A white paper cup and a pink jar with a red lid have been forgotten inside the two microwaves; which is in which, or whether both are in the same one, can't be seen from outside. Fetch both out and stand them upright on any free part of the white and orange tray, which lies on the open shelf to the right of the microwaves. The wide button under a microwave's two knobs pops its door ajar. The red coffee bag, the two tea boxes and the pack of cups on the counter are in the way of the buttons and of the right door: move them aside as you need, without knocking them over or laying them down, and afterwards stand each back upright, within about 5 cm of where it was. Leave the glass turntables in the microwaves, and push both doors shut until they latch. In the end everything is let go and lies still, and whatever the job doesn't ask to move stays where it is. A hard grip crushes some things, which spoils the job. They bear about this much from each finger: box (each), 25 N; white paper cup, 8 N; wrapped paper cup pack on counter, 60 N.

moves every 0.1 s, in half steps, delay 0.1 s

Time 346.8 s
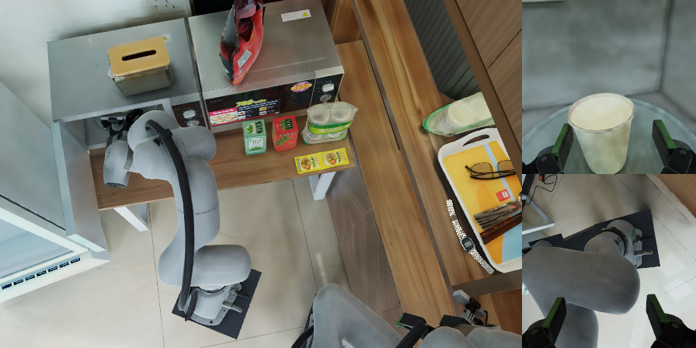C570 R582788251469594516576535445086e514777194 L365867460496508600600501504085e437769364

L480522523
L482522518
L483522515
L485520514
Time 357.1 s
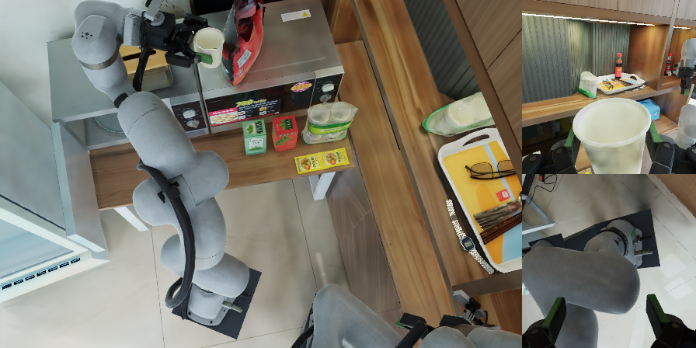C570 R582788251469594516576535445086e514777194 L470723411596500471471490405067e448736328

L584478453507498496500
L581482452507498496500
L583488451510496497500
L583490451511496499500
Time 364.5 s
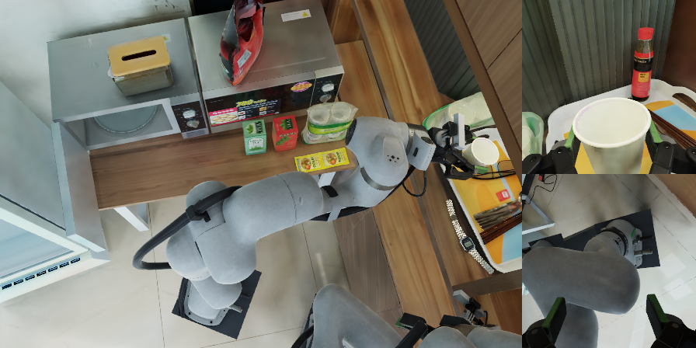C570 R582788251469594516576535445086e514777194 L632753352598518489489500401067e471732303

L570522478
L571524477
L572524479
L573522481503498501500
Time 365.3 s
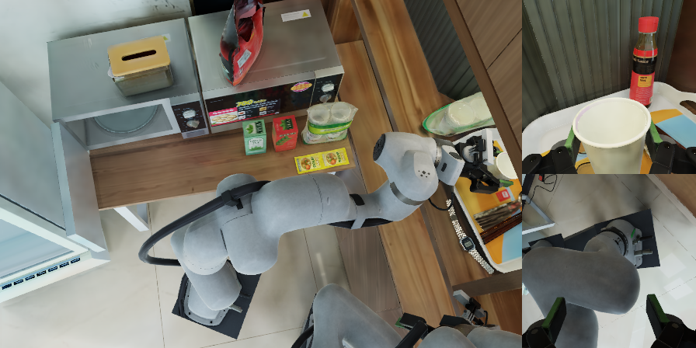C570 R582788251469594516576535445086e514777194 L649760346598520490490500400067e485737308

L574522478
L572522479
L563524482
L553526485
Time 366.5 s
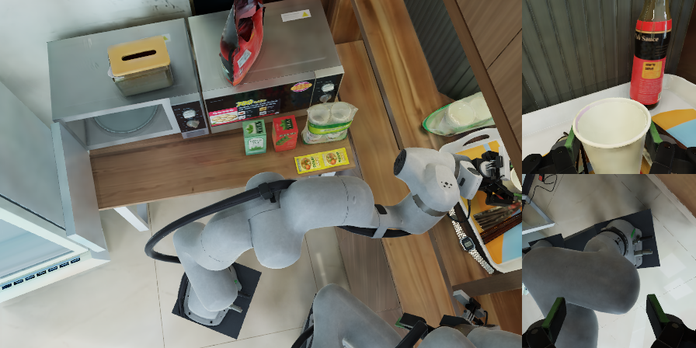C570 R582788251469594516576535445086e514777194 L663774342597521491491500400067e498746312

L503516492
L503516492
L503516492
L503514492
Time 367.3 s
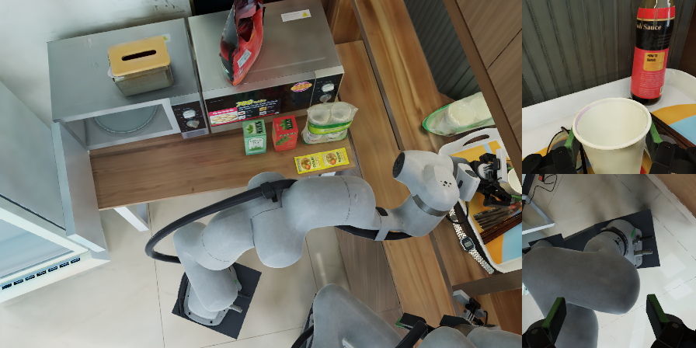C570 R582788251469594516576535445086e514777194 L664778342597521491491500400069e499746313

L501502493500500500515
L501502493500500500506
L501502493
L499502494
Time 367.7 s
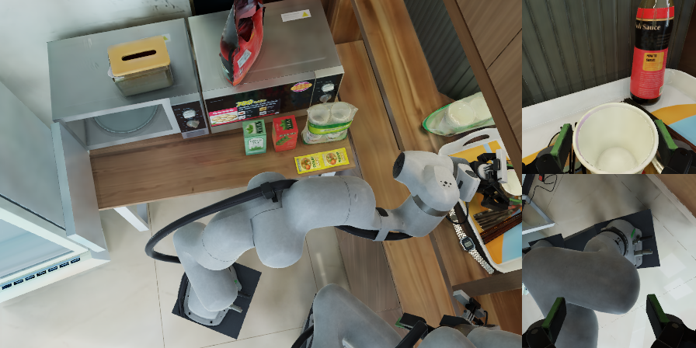C570 R582788251469594516576535445086e514777194 L664778341597521491491500400086e499746313

L499500498
L498500501
hold
hold
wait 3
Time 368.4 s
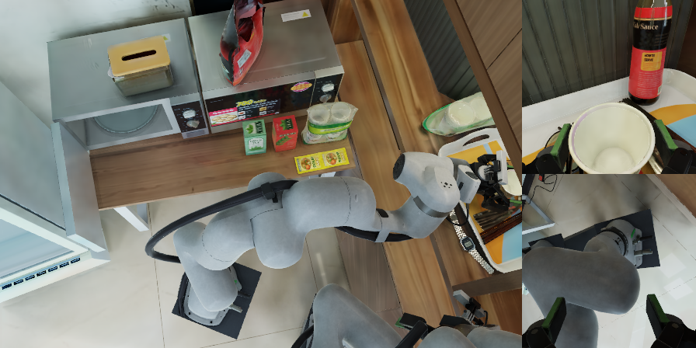C570 R582788251469594516576535445086e514777194 L664778341597521491491500400086e499746313

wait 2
L496498500
L489496501
L476492501
L462490501
L436484501
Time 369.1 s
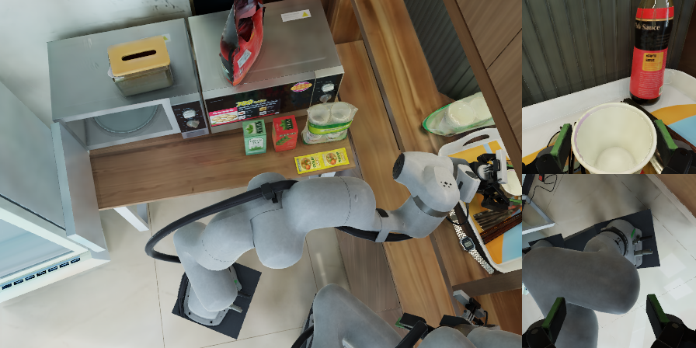C570 R582788251469594516576535445086e514777194 L664778342597521492492500400086e499746312

L413478501
L411478500
L401478499499504503500
L393480496497506504500
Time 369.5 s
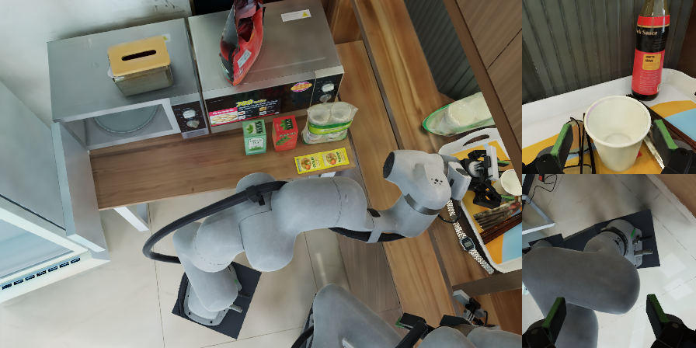C570 R582788251469594516576535445086e514777194 L656774343598521494494500400086e492741310

L389484493496506504500
L382492492492506506460
L378500490489504510460
L377506488488504513460
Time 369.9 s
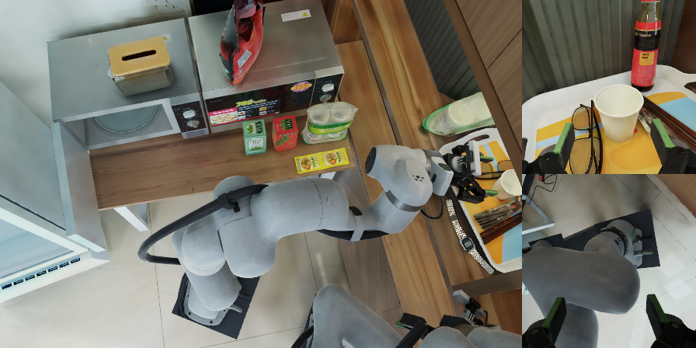C570 R582788251469594516576535445086e514777194 L643770345597522495495500400077e481735306

L377512486488504515460
L376516484488506515460
L378520485488506515460
L378524485488506517460
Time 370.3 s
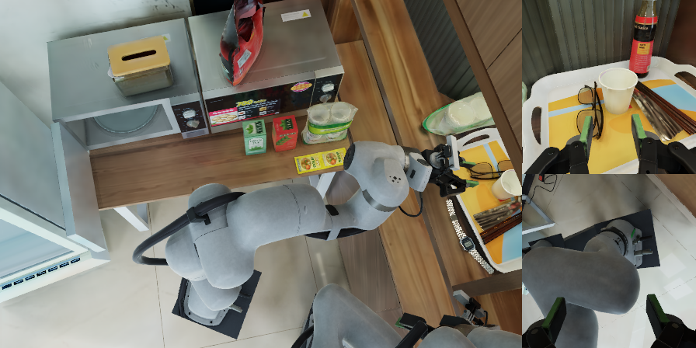C570 R582788251469594516576535445086e514777194 L628769347596527495497495400039e469731300

L377526483488504517466
L379528483488504517476
L380528480488504517486
L378530481488504517495
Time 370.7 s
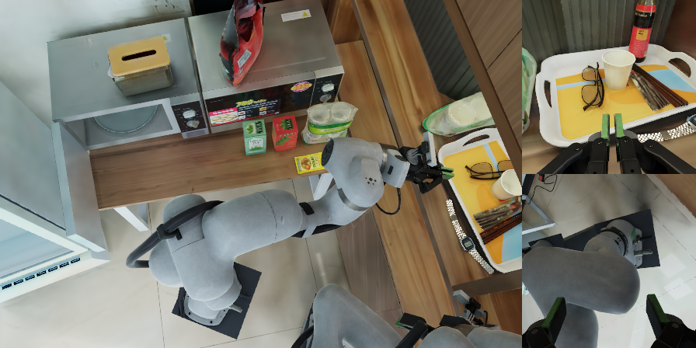C570 R582788251469594516576535445086e514777194 L613771348595532495498490401002e457730294

L381530482488504517500
L381532482488502517500
Re495494507 L381534482488502517500
Re495494507 L383534481489502519500
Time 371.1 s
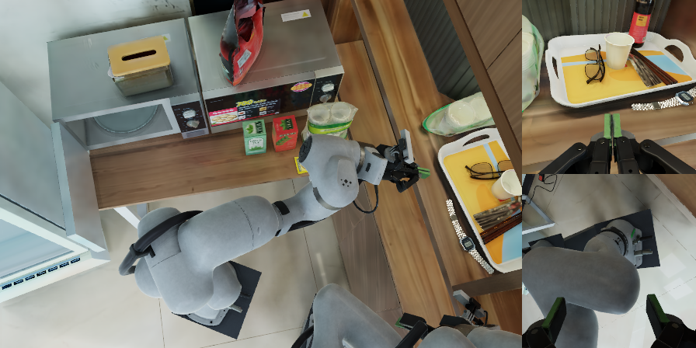C570 R582788251469594516576535445086e514777194 L598772348593537495500486401000e446730287

R498500505499498498500 L383536481489502519500
R497502513499496498500 L383536481491502518500
R496504518498494496500 L383536481490500516500
R488510542496488493500 L383536481490500516500
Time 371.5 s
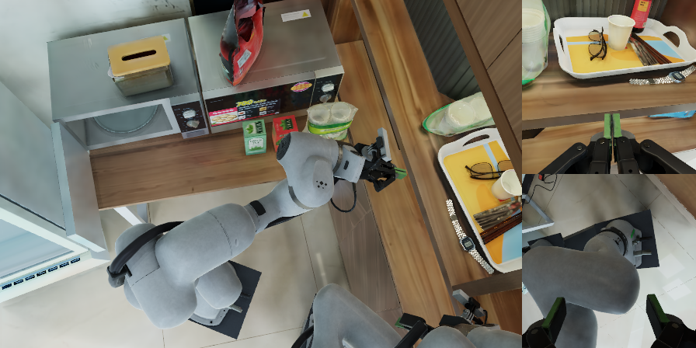C570 R582788251469594515577534446086e514777195 L584774349591542495503482402000e436733279

R482516567495482489500 L383538481491500518500
R479522587494478488500 L385538482491500518500
R475528598493476486500 L385538482491498518500
R474532600493474486500 L385540482491498518500
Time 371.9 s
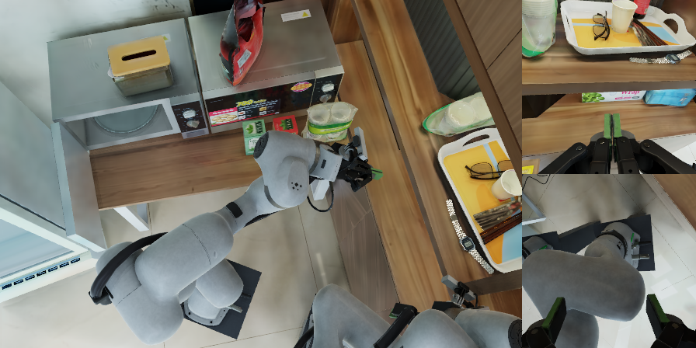C570 R579789258473596510583529452086e515776195 L569776349589546495505479402000e428738271

R474532600493474486500 L387540481491496518500
R477532601494472488500 L385540482491496518500
R477532601494472488500 L385540482491496518500
R477532601494472488500 L387540481491496518500
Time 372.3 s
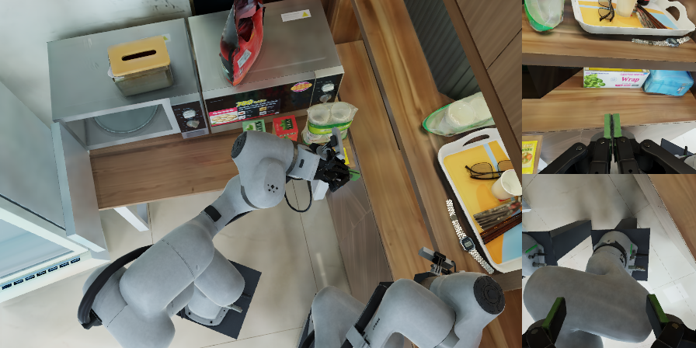C570 R575792272480598503591520463086e518774194 L554778350587550495509476403000e422744262

R477532601492472488500 L388542483491494518500
R477532601492472488500 L388542483493492517500
R477532601492472488500 L388542483493492517500e483566426
R478534603492470488500 L388542483492492515500e488568428
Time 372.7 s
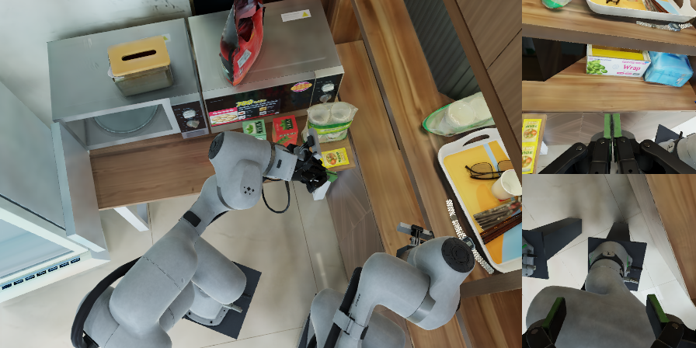C570 R572795285488599498597512477086e523769194 L539781350585553497513474404000e418751253

R478534603491470491500 L389542480490492516500
R477534601491470491500 L392544481490492516500
R477534601489472492500 L392544481491490518500
R477534601489470492500 L391544483491490518500
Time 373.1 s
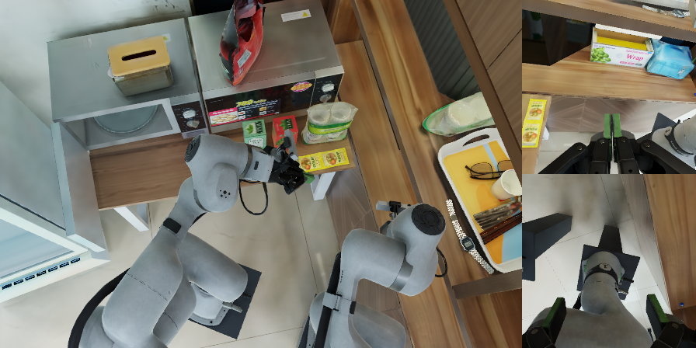C570 R569799299496600493600504492086e528761198 L524783349583556498517472406000e417759244

R477530601489470492500 L393542483491490518500
R478526603489470492500 L393542483490488516500
R476524604490470494500 L393542483490488516500
R476524604490470494500 L394542482490486516500
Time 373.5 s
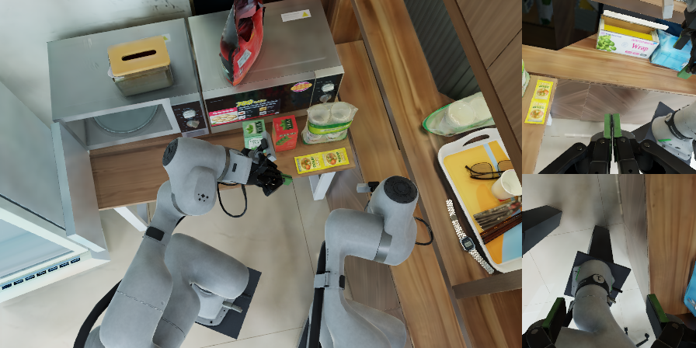C570 R565803312503599489600497507086e533751206 L510786349581559501523470407000e419767237

R479526605490470494500 L393542480488486517500
R479528605490468494500 L393540480488486517500
R483528605489468492500 L394540482488486517500
R487530603489466492500 L394538482488484517500
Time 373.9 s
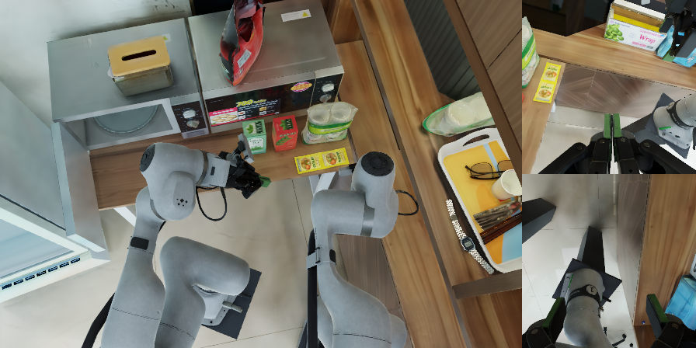C570 R561806325509599487597494523086e537742216 L495789349578562504529469410000e423772231

R490530604489466492500 L393536480487484518500
R490530604489466492500 L395534479487484518500
R491530606489466492500 L393530480487484518500
R491532606490464494500 L391528479487484518500
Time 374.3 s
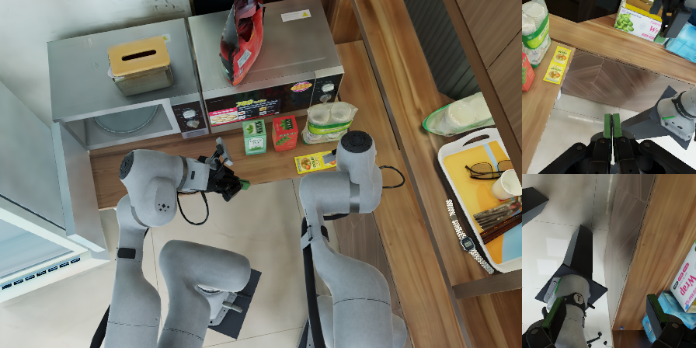C570 R558810339515598485591492540086e541736229 L481792348576565508537468413000e428776227

R491532606490464494500 L391528479486484516500
R491534606491464496500 L391526479484482517500
R491534606491462496500 L393528478484482517500
R491536606492460497500 L392528476484482517500
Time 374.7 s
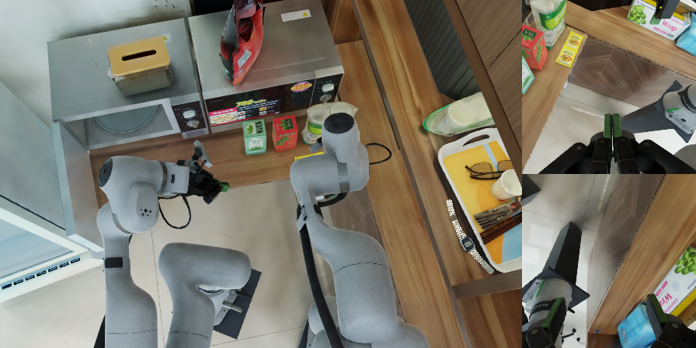C570 R555813352521597485582491557086e544731244 L466795348572568512545467417000e433777224

R491536606492460497500 L390528477484482517500
R491536606492460497500 L390528477482482518500
R491538606493458499500 L387528476482482518500
R491538606493458499500 L387528476479482517500
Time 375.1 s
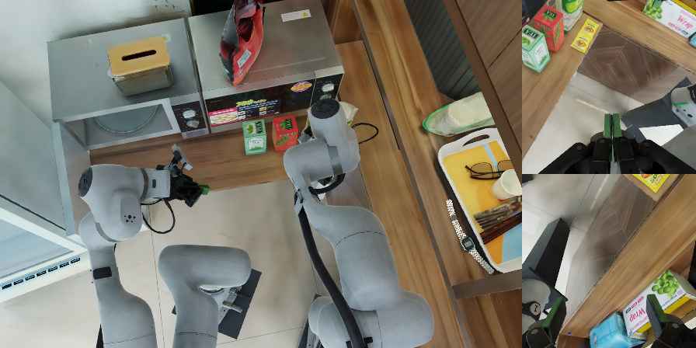C570 R553817366526596487568491573086e548730257 L452797347568571518554468423000e437778223

R491540606494456501500 L387528476479482517500
R491540606496456500500 L388526474479482517500
R491540606496456500500 L387526472479482517500
R489540606497456499500 L387526472479482517500
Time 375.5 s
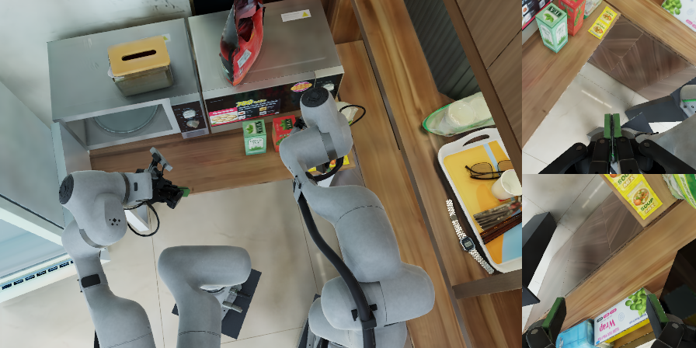C570 R551821380529595491550492586086e550731270 L438800346562575522564467430000e439775224

R489540606497456499500 L386526470479482517500
R489540606496456497500 L388526469478482518500
R489540606496458497500 L387526467478482518500
R487540607496460496500 L387526467478482518500
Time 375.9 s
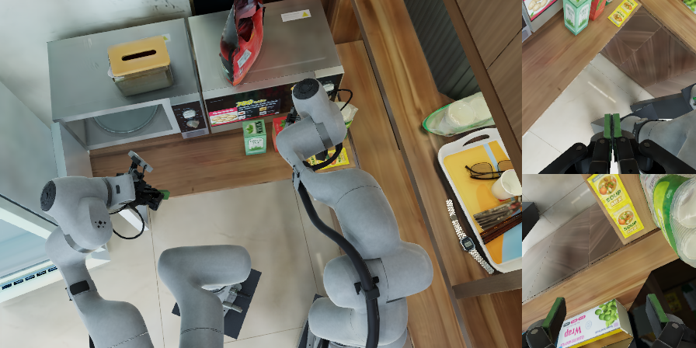C570 R548825393532595497529493595086e552733281 L423802345556579525573468439000e441772225

R486540606496460496500 L388526469479480517500
R485542608495462494500 L386524470479480517500e508452529
R483542609495462494500 L383524472480478519500e507452532
R483542609494464492500 L385524475480478519500
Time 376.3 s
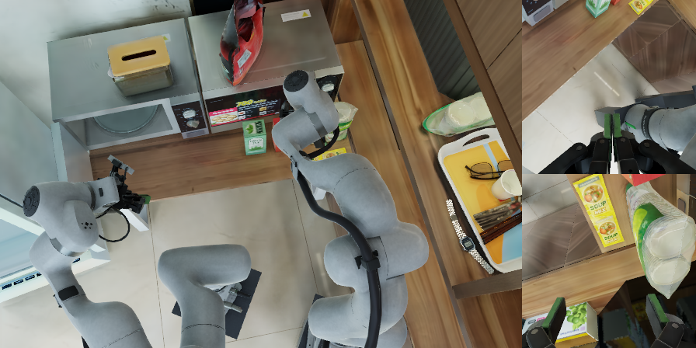C570 R546829407536593503509494599086e553738292 L409805342549583526580469448000e442767228

R484542606492468493500 L385524475480476519500
R485542604491470491500 L385524475480474519500
R489542598488472490500 L386522474479474517500
R495536579489480492500 L387522472478472518500
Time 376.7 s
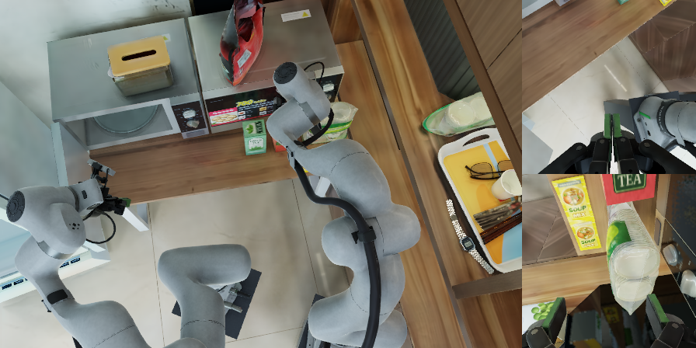C570 R542833421539592508491495599086e553745304 L394808341540587527587473458000e441764231

R500532563490486494500 L387520472478472518500
R507524541493492495500 L386520470478472518500
R513516525496496496500 L385520471478470518500
R513510513496500496500 L386520470478470518500
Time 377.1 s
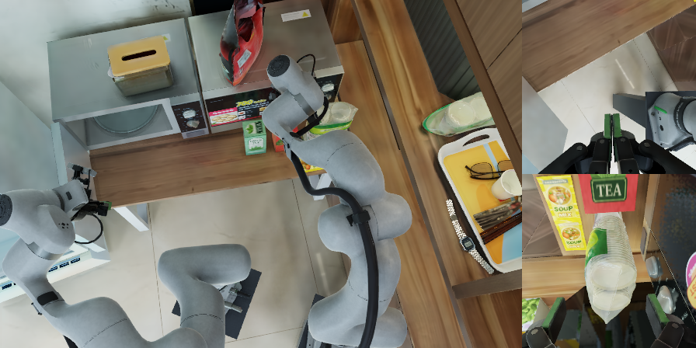C570 R540837429540591509483498599086e552751312 L379811339531591528593477471000e441759234

R514508506 L386520470476470519500
R515508504 L387520467476470519500
R514510502 L388518469476472519500
R513512503 L388518469476470519500
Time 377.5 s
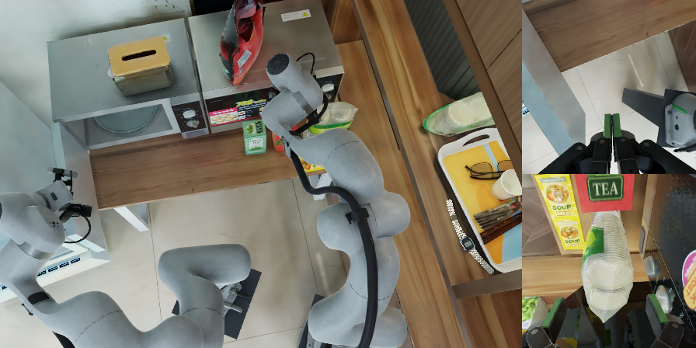C570 R540836430541591508483499599086e552752313 L365813337521594527597482485000e440754239

R508510503 L386518470476470519500
R503504501 L390516473478472518500
L417512477480480514500
L427508479481482512500
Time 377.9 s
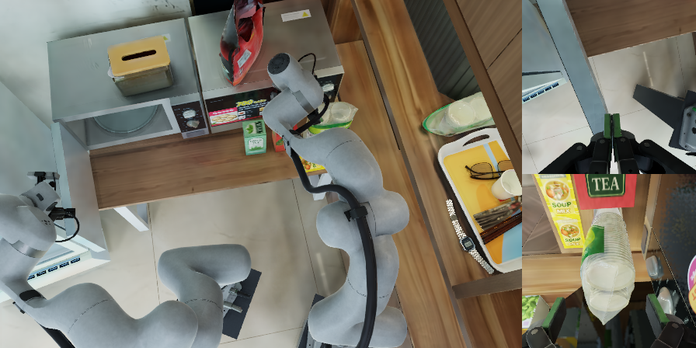C570 R542838430542591507483500599086e552753314 L350816335511596524599489498000e438749245

L434506480481482512500
L436506479481482512500
L440506479483484511500
L447506480485486510500
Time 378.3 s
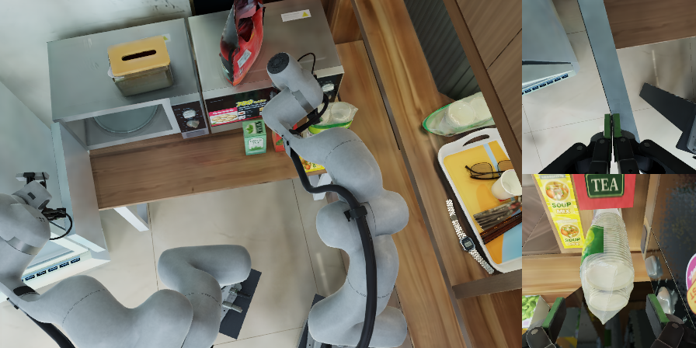C570 R542838431542591507483500599086e551754314 L343817334505598521600493506000e436746250

L454504480487488509500
L460502482487490509500
L470500484488492506500
L472500485488492506500
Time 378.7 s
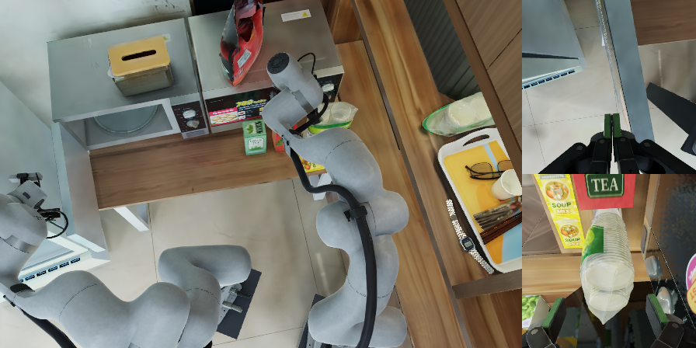C570 R542838431542591507483500599086e551754314 L338818333502598520599496511000e435744252

L470500486488492506500
L468502485488492506500
L470500484488492506500
L477500485489494505500
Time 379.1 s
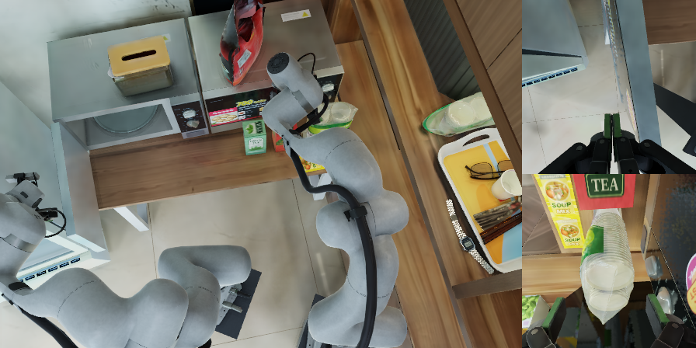C570 R542838431542591507483500599086e551754314 L335819333500598518599497513000e435743254

L481498485489496505500
L486498485489496505500
L487498487491496505500
L487498487491498505500
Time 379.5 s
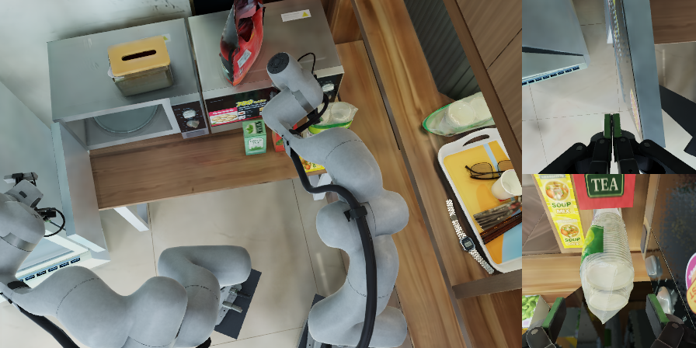C570 R542838431542591507483500599086e551753314 L334819332499598517599498514000e434743255

L490498489493498504500
L494498492494498501500
L498500496
hold
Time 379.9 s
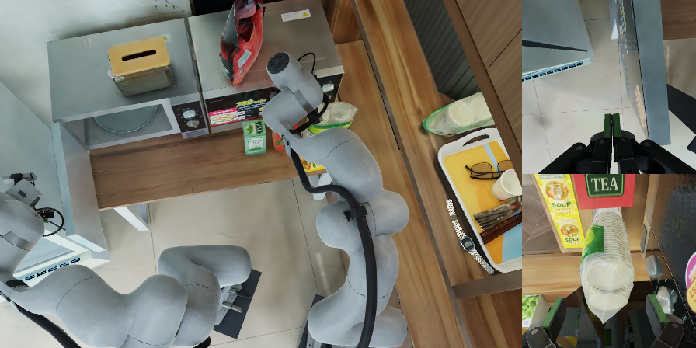C570 R542838431542591507483500599086e551753314 L332819331497599515599500516000e434743256

hold
L503500496
L504500496
L505500497
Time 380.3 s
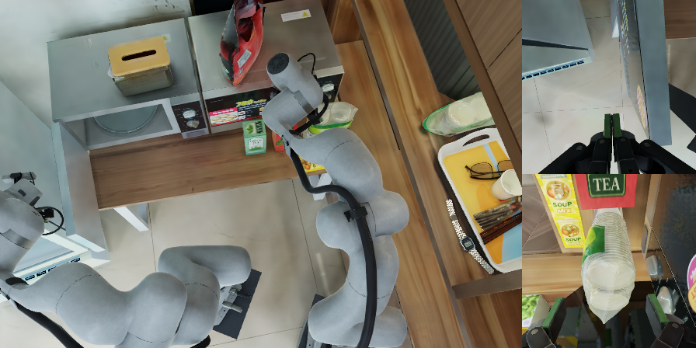C570 R542838430542590507483501599086e551753314 L332819331497599514599501516000e434742257

L505500497
L504498500
hold
hold
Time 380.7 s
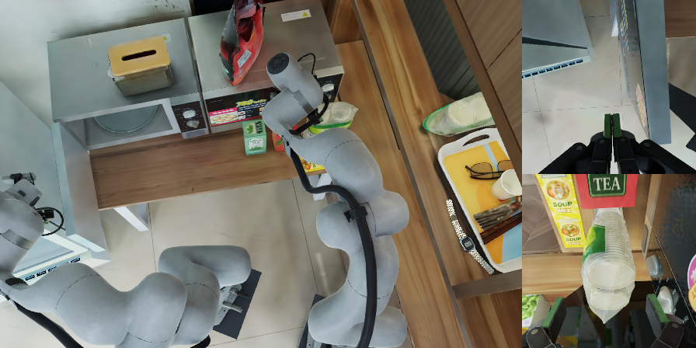C570 R542838430542590507483501599086e551753314 L332819330498599513599500516000e434742257

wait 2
R502508504 L503510501
R504514507501498502500 L503520501
R510532511 L505546502
R513548516501494502500 L508568503
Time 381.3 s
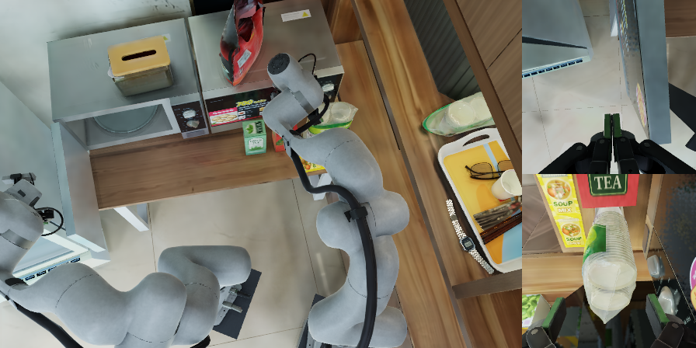C570 R542838430542590506483501599086e552753314 L332819330498599513599500516000e434742257

R518566518 L518576509
R519580520 L528574515
R520586521 L547554521504504507500
R520584521 L564534524506508508500
